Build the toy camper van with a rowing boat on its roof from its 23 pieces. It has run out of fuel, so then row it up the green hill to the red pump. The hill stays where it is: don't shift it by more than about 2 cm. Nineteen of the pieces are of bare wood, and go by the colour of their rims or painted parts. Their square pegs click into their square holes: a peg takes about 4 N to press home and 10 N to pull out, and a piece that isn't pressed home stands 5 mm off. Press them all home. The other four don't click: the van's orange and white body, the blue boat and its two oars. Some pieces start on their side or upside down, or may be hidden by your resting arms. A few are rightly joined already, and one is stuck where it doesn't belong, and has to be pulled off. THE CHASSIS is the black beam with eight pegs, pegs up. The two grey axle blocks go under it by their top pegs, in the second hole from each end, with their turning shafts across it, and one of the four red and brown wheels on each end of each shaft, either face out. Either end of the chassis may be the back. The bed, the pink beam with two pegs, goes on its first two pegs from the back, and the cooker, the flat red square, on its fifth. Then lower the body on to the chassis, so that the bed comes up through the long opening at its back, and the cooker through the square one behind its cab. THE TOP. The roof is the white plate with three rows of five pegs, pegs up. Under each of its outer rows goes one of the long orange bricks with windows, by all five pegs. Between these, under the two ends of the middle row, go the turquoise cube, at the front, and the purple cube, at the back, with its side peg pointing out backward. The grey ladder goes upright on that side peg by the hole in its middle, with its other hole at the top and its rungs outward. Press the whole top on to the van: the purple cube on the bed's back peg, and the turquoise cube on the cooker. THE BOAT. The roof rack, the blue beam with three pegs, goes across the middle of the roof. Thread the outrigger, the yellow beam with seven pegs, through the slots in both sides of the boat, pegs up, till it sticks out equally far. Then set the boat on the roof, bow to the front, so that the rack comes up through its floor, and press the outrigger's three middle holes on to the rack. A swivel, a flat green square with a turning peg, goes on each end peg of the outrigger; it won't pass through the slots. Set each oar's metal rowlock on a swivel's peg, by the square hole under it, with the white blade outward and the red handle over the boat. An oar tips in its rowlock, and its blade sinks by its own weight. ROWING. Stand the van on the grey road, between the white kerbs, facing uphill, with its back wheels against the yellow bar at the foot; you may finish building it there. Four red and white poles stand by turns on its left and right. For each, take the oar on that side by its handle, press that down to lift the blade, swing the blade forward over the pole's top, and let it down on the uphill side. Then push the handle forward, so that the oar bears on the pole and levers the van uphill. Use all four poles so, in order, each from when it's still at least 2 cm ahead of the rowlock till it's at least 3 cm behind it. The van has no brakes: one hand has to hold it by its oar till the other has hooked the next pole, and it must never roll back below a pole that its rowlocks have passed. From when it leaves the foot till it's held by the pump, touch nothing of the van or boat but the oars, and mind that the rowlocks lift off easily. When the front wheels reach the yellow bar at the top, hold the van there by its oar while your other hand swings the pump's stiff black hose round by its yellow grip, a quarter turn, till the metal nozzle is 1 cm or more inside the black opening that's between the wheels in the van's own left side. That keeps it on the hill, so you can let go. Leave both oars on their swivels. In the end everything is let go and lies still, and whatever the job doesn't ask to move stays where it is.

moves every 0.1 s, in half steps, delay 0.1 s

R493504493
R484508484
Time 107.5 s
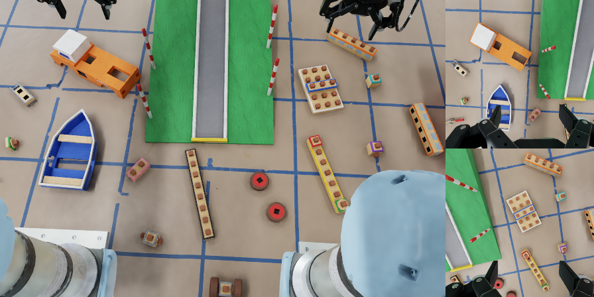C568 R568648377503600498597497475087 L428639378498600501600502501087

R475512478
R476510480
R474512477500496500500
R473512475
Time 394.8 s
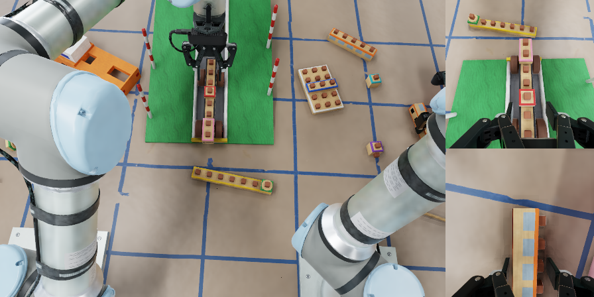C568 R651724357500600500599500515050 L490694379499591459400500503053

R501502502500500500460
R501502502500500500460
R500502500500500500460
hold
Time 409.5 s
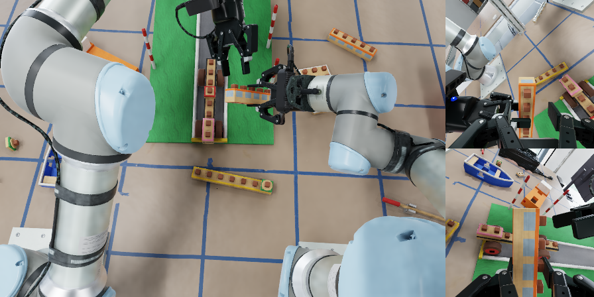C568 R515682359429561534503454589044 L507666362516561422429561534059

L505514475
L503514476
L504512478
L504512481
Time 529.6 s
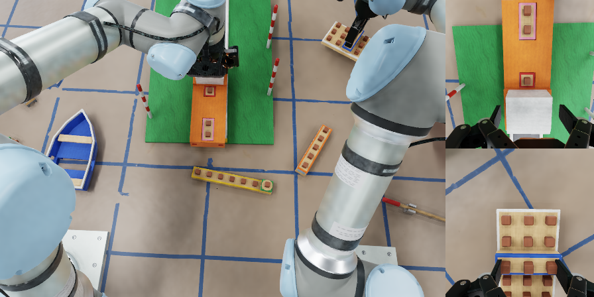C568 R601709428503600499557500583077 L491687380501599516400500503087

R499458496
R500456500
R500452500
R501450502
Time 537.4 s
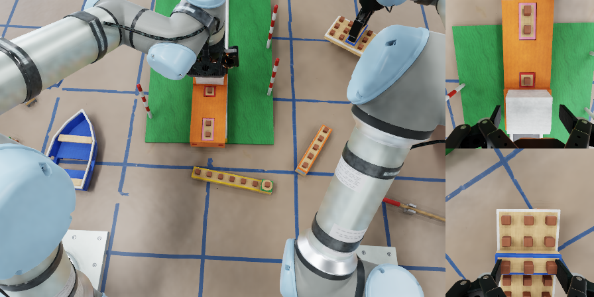C568 R601703428503600498557500582077 L491687380501599516400500503087

R499518498
R499516498
R497516499
R497516499
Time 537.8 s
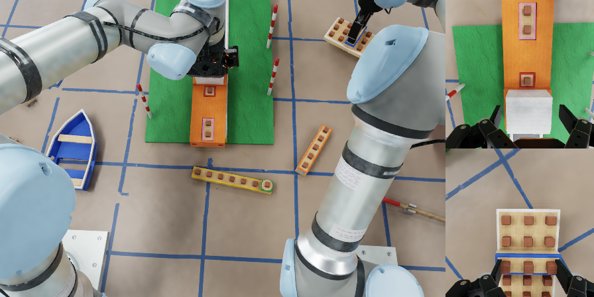C568 R601704428503600498557500582077 L491687380501599516400500503087

R497516499
R499516498
R499516498
R499516498
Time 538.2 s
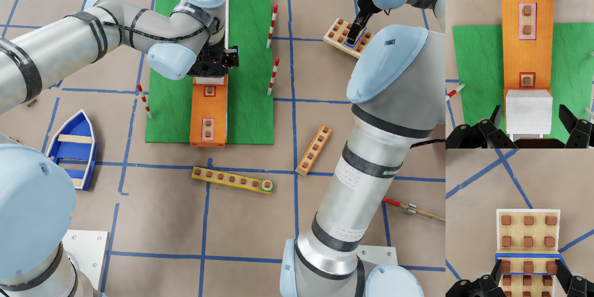C568 R601705428503600498557500582077 L491687380501599516400500503087

R499516498
R499516498
R499516498
R499514498
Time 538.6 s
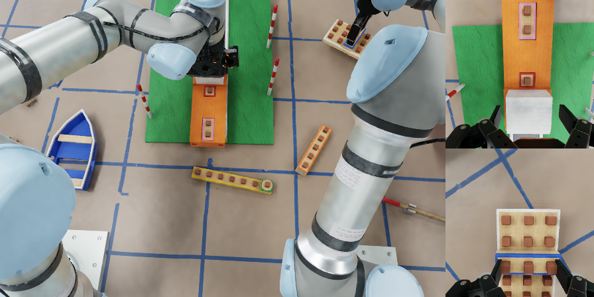C568 R601706428503600498557500582077 L491687380501599516400500503087

R499512498
R500510500
R500510500
R500508500
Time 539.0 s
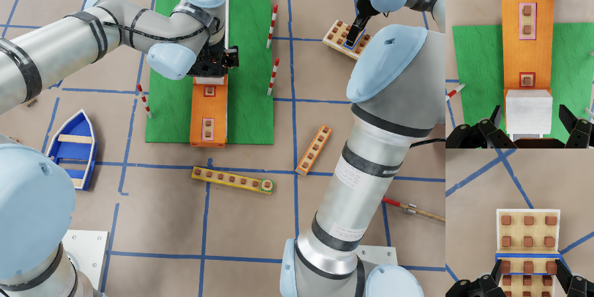C568 R601707428503600498557500582077 L491687380501599516400500503087

R498506501
R498504501
hold
hold
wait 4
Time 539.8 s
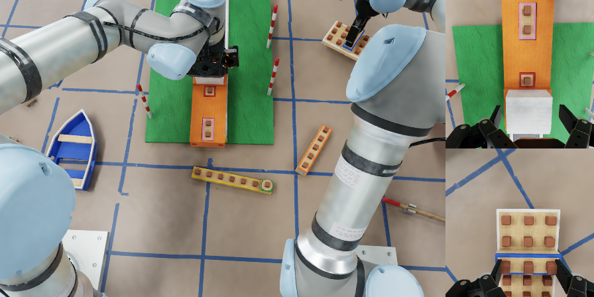C568 R601708428503600498557500583077 L491687380501599516400500503087

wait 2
R502500499
R503502501
R504502502
R504504502
R504506502
R503506501
R503506501
R503508501
R503508501
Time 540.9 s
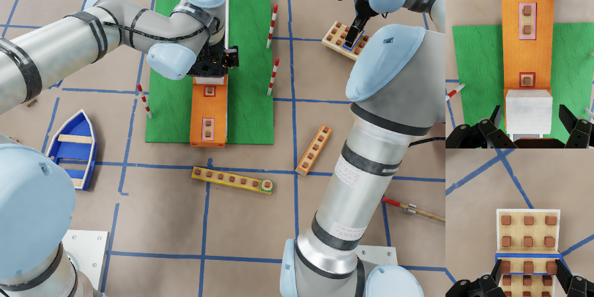C568 R601709428503600498556500583077 L491687380501599516400500503087

R502508499
R502510499
R502510496
R502510496
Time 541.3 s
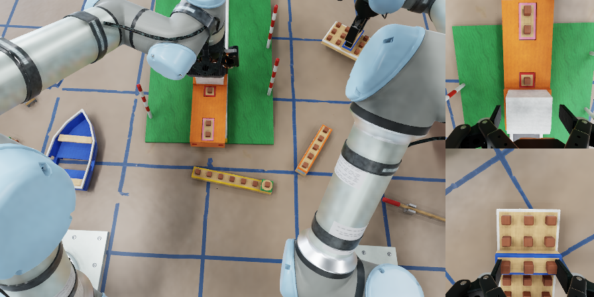C568 R601709429503600498556500583077 L491687380501599516400500503087

R502508496
R502508496
R500500500
hold
R500498500
R500488500
R500488500
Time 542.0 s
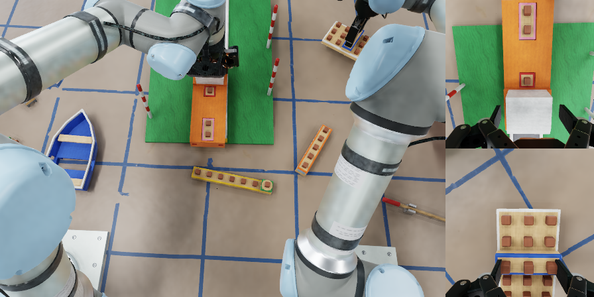C568 R601709429503600498556500583077 L491687380501599516400500503087

R500490500
R500492500
R500492500
R500494500
